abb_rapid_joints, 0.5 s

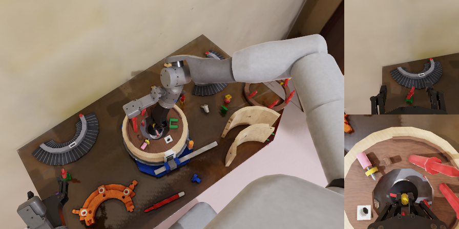R joints 81 40 -110 -77 44 29 42, 473 -160 97, 7 33 -94, 98 -22 0, 12. L joints 21 11 -1 -121 -10 25 -3, 469 216 213, 96 -15 -25, -16 -99 -1, 72. Camera 130 48 901, 37 -31 -88, -65 -76 0
T_ROB_R: MoveAbsJ [81.4,40.2,-110.1,-76.6,44.3,29.4,41.5], vmax, fine, tool0;
T_ROB_R: g_MoveTo 11.9;
T_ROB_L: MoveAbsJ [21.2,11.5,-1.3,-121.3,-10.3,24.6,-3.4], vmax, fine, tool0;
T_ROB_L: g_MoveTo 72.4;

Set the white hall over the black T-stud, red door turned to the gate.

T_ROB_R: MoveAbsJ [77.8,43.4,-104.7,-82.6,53.5,40.7,28.7], vmax, fine, tool0;
T_ROB_R: g_MoveTo 0.0;
